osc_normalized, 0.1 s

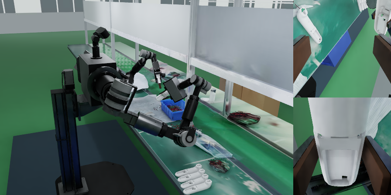R 373 -180 256, -28 78 -56, 38 -44 -81, 34. L 437 7 270, -19 -84 -52, -32 -44 84, 49. Camera -337 -1654 842, 35 87 -34, 93 -38 0

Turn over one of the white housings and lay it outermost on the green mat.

[-0.040, -0.109, -0.108, -0.178, 0.018, -0.050, 0.26, -0.009, 0.071, -0.123, 0.185, 0.033, 0.070, -0.34]
